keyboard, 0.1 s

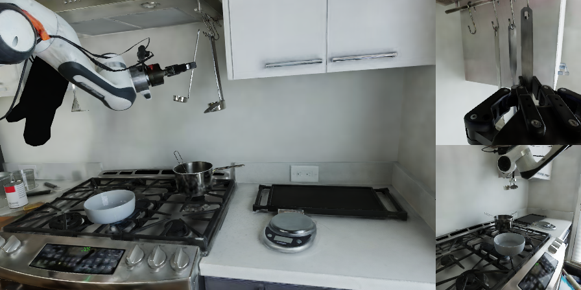R -91 -43 1087, 95 -17 25, 26 1 -97, 17. Camera 545, -2 23 97, 100 8 0

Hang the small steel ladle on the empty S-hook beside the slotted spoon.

> d3 x17
